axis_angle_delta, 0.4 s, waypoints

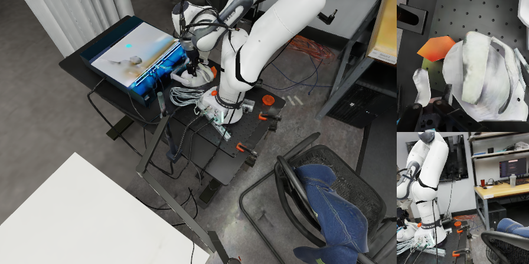R 242 -83 120, -14 -16 -98, -26 96 -12, 88. Camera -252 569 977, 28 -37 -88, -80 -60 0

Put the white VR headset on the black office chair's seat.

position: 0.2 -0.1 -0.1; rotation: 0.22 -0.89 -0.39 0.4; gripper: 8.7
